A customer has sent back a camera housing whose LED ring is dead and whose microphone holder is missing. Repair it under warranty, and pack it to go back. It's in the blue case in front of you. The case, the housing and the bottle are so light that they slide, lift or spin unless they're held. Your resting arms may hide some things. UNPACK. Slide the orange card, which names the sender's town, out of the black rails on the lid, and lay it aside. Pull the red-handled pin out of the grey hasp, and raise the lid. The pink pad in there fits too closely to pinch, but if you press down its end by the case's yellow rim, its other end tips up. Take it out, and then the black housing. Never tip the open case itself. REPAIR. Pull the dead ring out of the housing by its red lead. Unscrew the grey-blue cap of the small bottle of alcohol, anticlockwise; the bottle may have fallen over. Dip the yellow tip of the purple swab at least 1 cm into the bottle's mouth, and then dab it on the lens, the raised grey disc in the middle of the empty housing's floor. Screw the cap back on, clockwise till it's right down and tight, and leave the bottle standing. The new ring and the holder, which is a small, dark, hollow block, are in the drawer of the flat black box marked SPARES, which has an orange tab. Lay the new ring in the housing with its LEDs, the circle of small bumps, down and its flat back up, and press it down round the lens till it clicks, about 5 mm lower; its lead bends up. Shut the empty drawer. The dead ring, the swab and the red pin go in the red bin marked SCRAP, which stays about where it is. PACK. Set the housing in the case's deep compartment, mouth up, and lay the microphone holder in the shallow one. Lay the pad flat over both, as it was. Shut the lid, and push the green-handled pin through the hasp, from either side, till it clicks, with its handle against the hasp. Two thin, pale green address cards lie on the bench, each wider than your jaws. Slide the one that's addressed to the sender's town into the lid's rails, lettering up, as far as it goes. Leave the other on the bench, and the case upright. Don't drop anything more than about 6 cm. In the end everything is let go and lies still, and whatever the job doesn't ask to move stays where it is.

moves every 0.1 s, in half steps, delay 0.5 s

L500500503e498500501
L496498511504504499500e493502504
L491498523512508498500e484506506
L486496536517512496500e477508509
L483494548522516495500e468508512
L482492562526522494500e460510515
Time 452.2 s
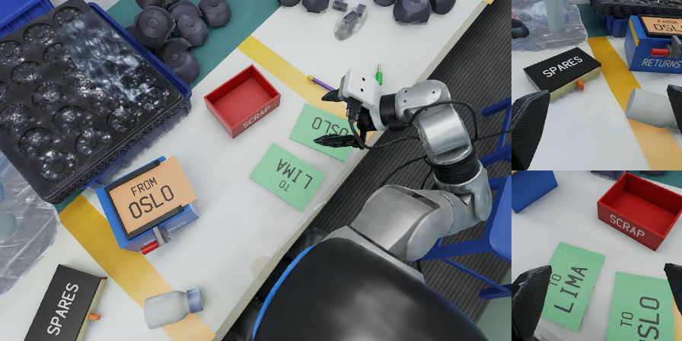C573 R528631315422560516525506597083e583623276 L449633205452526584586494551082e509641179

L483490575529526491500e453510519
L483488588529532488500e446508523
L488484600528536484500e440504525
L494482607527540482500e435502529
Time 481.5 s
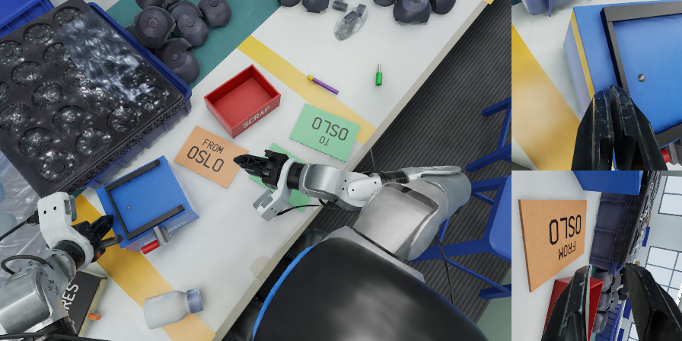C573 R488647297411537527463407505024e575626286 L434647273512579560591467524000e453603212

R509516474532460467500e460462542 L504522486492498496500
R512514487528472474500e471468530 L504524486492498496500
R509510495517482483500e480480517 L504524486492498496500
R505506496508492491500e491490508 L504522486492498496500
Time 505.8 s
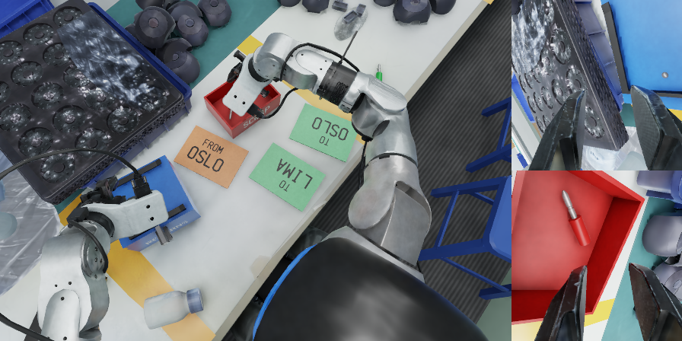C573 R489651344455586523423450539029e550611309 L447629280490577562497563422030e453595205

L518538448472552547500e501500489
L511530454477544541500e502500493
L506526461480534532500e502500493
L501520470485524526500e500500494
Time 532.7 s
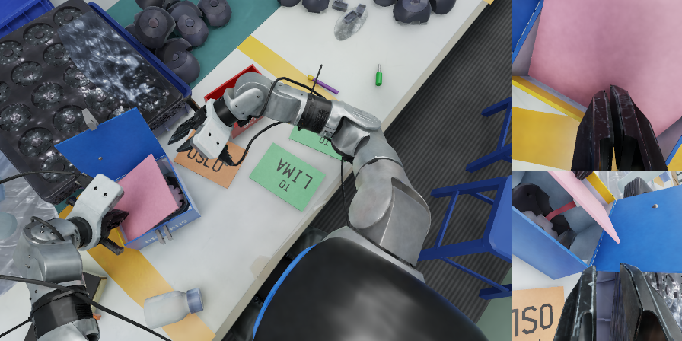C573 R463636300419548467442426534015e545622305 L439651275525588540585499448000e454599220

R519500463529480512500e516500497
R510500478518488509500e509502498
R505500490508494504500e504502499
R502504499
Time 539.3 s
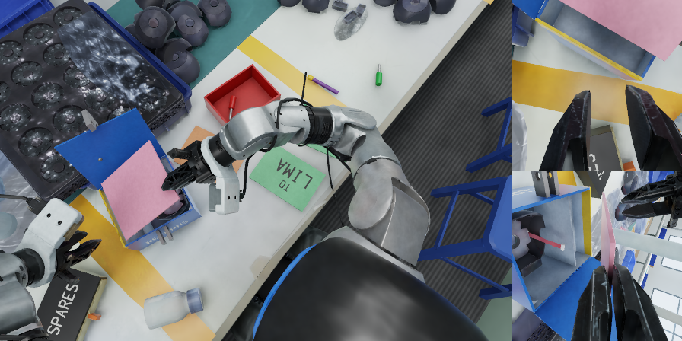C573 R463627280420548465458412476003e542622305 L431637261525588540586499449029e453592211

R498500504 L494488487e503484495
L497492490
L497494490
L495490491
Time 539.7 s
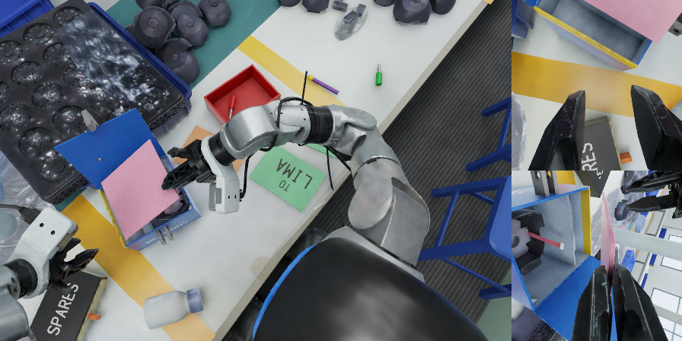C573 R463626281420548465458412476003e542622305 L430636259525588540586499449030e454591208

L495490491
L498490494
L496490493
L495488491
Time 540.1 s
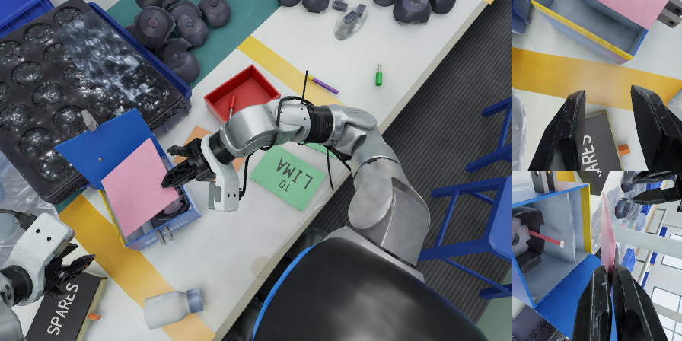C573 R463626281419548465458412476003e542622305 L430635256525589539585499448030e454590207

L495488491
L495490491
L495490491
L495490491
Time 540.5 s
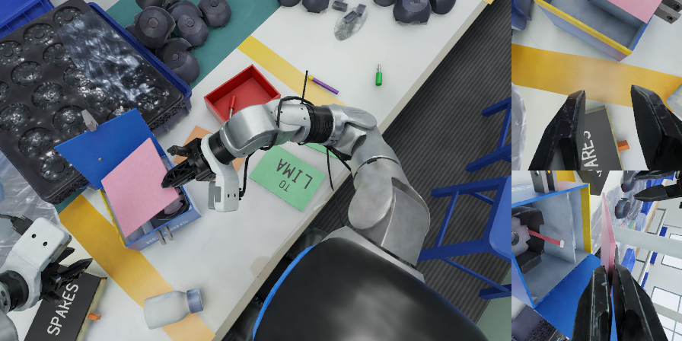C573 R463626281419548466458412476003e542622305 L429635255525588539586499448030e454590206

L496492495
L497494497
L496494498
L497494500e503490503
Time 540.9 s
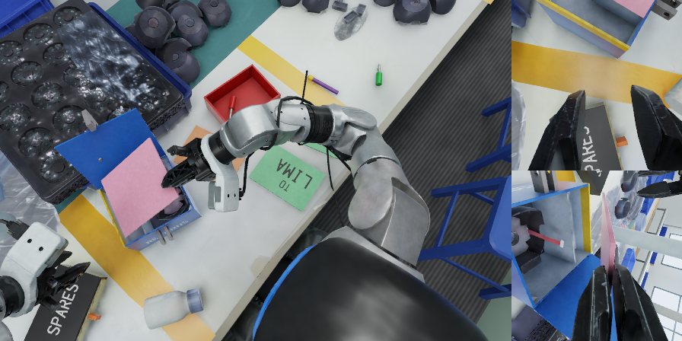C573 R463626281419548466458412476003e542622305 L429634253525588540586499448030e454589205

L497494500
hold
hold
hold
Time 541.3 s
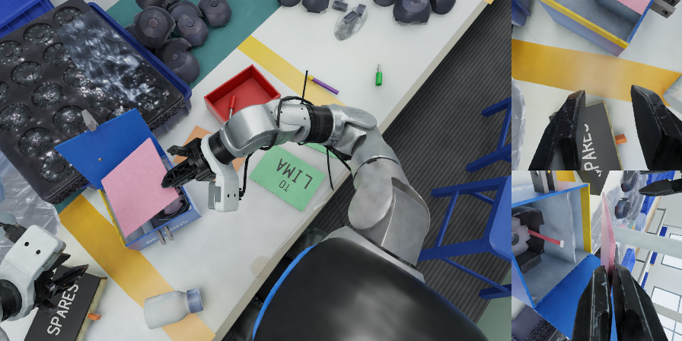C573 R463626281419548466458412476003e542622305 L429633252525588540586499449030e454589205

hold
hold
hold
hold
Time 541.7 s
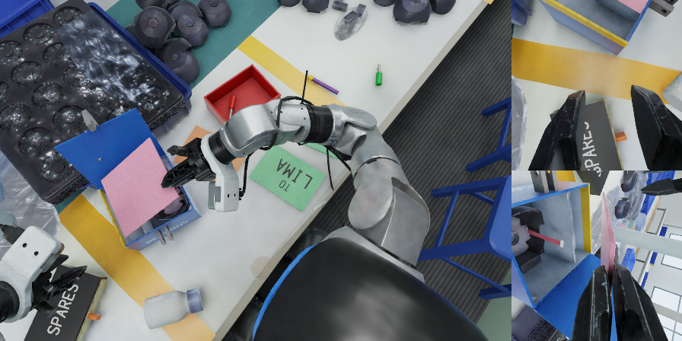C573 R463626281419548466458412476003e542622305 L428633252525588540586499448030e454588205

hold
hold
Re501500502
R501498502498502504498e507502499
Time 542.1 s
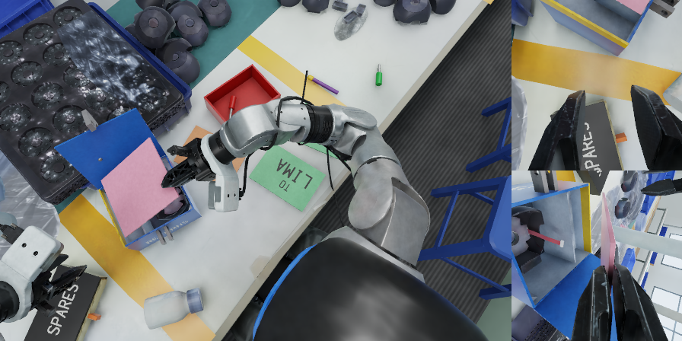C573 R463626281419548466458412476003e542622305 L428633252525588540586499449030e454588205

R504498505495504510498e516504497
R506498508493506514498e527508495
R509492511491508521498e533510493
R513488510491508523498e541510489
R518486509491508529498e546508487
R521482509490510532498e551506486
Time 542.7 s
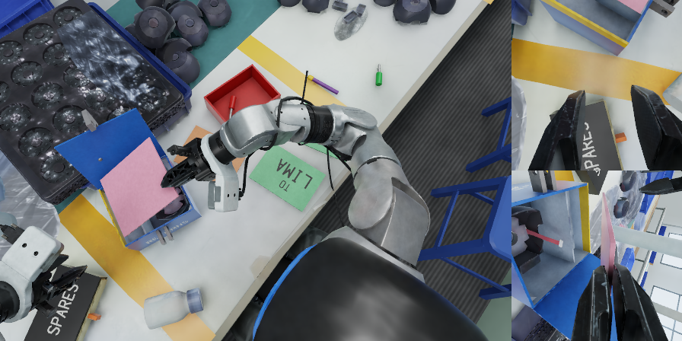C573 R463626281418546466459411478003e543622305 L428633252525588540586499449030e454588205

R528478508492510533498e555504482
R534472506494510536498e558500479
R539468503494508539498e560496478
R544466499494506539498e559492476
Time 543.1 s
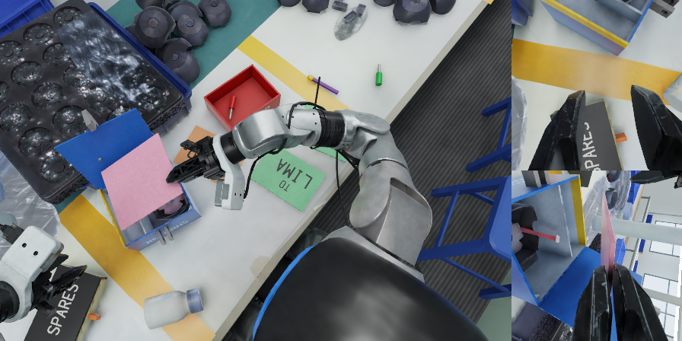C573 R465626284411533469469406487003e550624303 L428633252525588540586499449030e454588205

R547464494495504538498e557488475
R552462487497502537498e555482475
R555460482497500537498e552478474
R556458476499498535498e549476474
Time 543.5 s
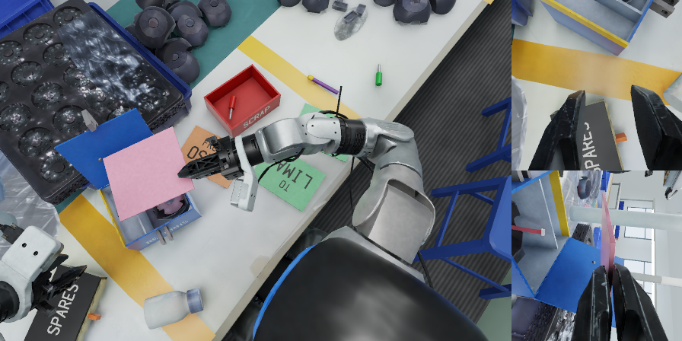C573 R471623285404513474488401494003e560624300 L428633252525588540586499449030e454588205

R556458473497496534498e545474475
R553460470497494531498e539472478
R552462469498492528498e536472480
R548464470497492524498e530472483
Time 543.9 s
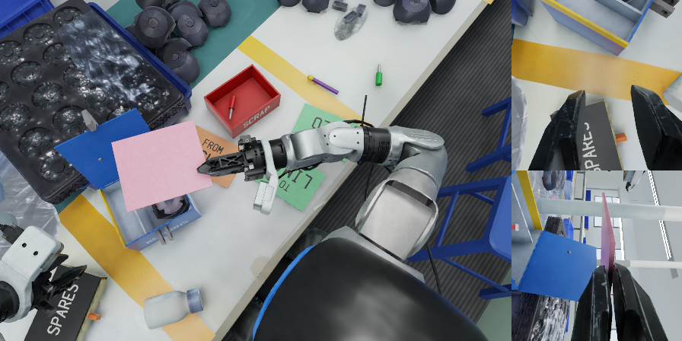C573 R480618285403491478509400497003e570622295 L428633252525588540586499449030e454588205

R542470472497492521498e525476484
R535474476496494517498e520480486
R527482480496494511498e515484490
R520488486495496507498e510486494
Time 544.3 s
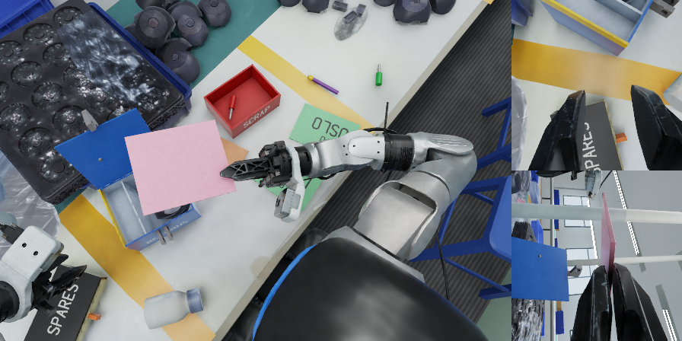C573 R488612282406475477526403498003e577618291 L428633252525588540586499449030e454588205

R511496491e505492496
R505500493
R503502495
R503504495
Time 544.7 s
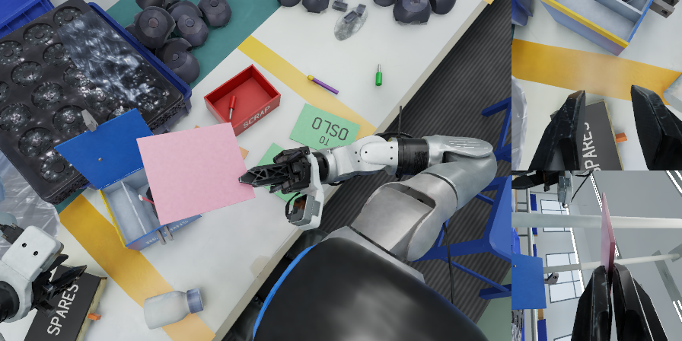C573 R495607278411464474538407500003e581614289 L428633252525588540586499449030e454588205

R503504495
R502504496
hold
hold
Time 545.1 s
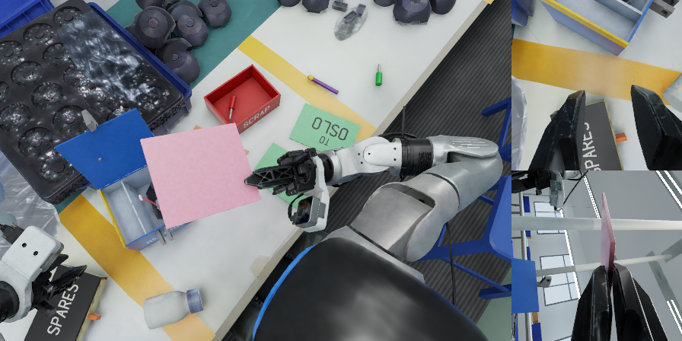C573 R496605277412461473541409500003e582613288 L428633252525588540586499449030e454588205

hold
hold
R501514510500504497498e503498497
R509550532497518490498e510498487
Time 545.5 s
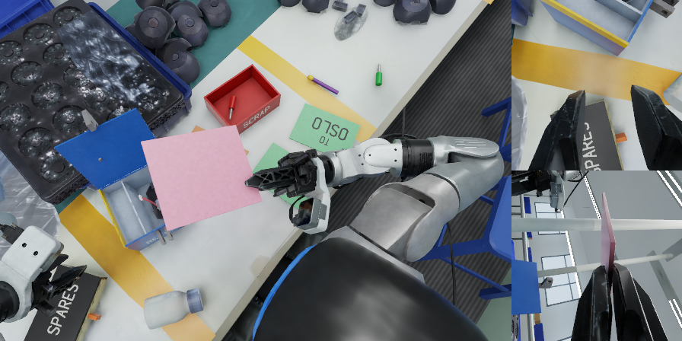C573 R496606277412461473540408502003e582613288 L428633252525588540586499449030e454588205

R527604556496532477498e521496469
R556652557497542466498e529494454
R592682534501540457498e531488444
R626686490503530451498e530482440
R646668444501516449498e528476437
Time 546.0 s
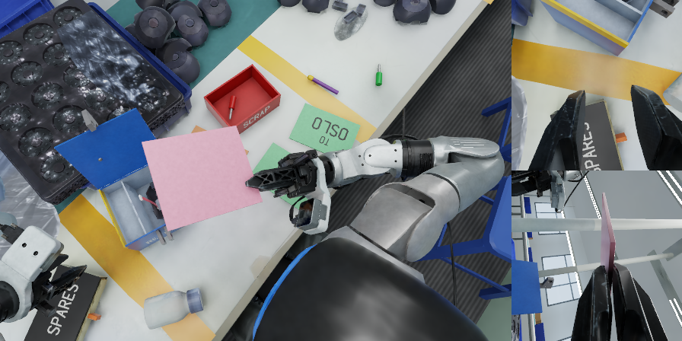C573 R497607278411462475539408502003e583612287 L428633252525588540586499449030e454588205

R648630408498502454498e522474442
R627588400495492463498e515476453
R587550421493490477498e510482468
R545524454495494488498e504492483
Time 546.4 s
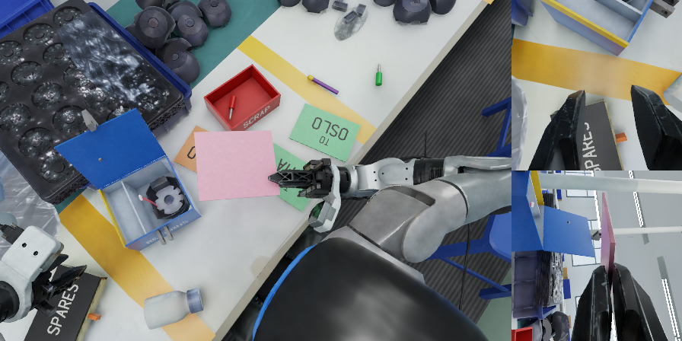C573 R511638286401485502515401497003e588610278 L428633252525588540586499449030e454588205

R519512476496498493498
R511506485496500495498
R508506488496500495498
R507506489496500495498
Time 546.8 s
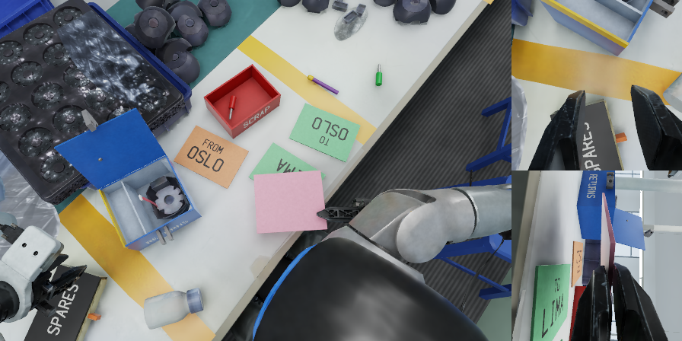C573 R533655272400508502492400498003e591606270 L428633252525588540586499449030e454588205

R507506489496498495498
R506506492
R505504493
R505502496
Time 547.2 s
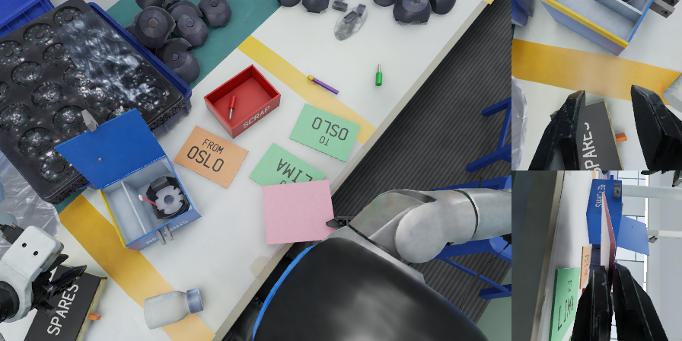C573 R534656271400509501491400497003e592606269 L428633252525588540586499449030e454588205

hold
hold
hold
hold
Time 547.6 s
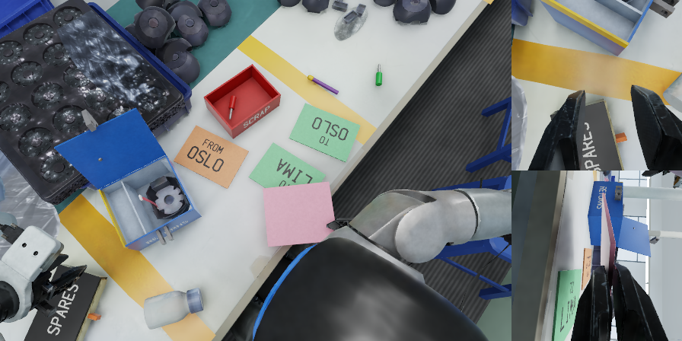C573 R535656270400510501490400498003e592606268 L428633252525588540586499449030e454588205

R500512500
R500524500
R500532500
R502532499
R502534499
R502528499
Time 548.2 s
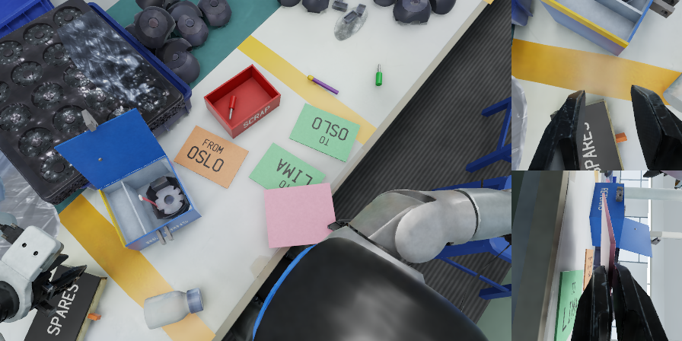C573 R535657269401511500489401499003e592606268 L428633252525588540586499449030e454588205

R502520499
R502512499
R499504498500498500530
R499500498501498502530
